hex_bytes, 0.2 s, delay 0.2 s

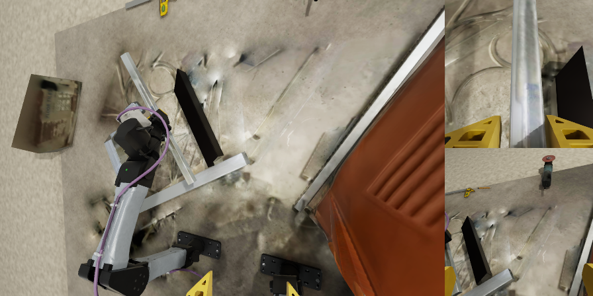R -55 228 -187, -7 44 89, 98 18 -2, 93. L -456 530 84, -40 61 69, 87 0 50, 27. Camera 696, -36 93 -4, 93 36 0

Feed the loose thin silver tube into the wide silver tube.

80080080080080080000087E5678EC9127F8736FFF
